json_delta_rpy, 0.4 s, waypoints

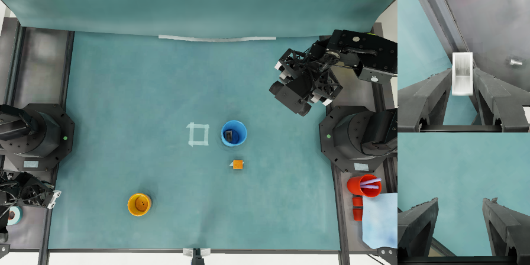R 107 -256 155, -2 -1 -100, 65 76 -2, 40. L -148 424 47, 0 0 -100, 38 93 0, 18. Camera -146 3 788, 21 -1 -98, 1 -100 1

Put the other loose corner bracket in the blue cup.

{"right": {"position": {"x": 0.0, "y": 0.2, "z": 0.0}, "grip": 0.61}, "left": {"position": {"x": 14.2, "y": -37.2, "z": 81.4}, "rotation": {"roll": -1.0, "pitch": 2.3, "yaw": 4.8}, "grip": 0.00}}
